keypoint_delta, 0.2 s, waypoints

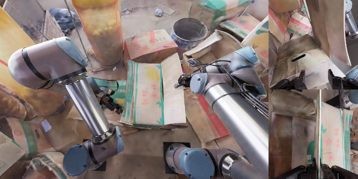R 238 565 285, -57 82 3, -82 -58 6, 5. L -101 740 174, 77 -14 -63, -37 -89 -26, 55. Camera 945, -1 91 42, 100 1 0

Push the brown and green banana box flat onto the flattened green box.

R500500500496497500504503500 L487483505525510523510506522
